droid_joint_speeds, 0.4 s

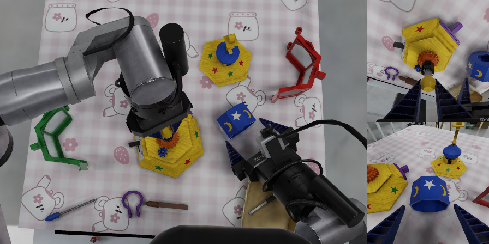R joints 16 -28 16 -128 -35 38 -109, 340 -118 57, 71 50 -50, 58 -82 -1, 91. L joints -81 44 -67 -94 94 86 -6, 322 54 122, -17 -9 -98, 48 -88 0, 25. Camera 162 15 968, 21 1 -98, 3 -100 0

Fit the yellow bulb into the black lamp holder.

[0.00, 0.00, 0.00, 0.00, 0.00, 0.00, 0.00, 0.11, 0.03, -0.01, -0.02, 0.01, -0.03, -0.03, 0.01, 1.00]
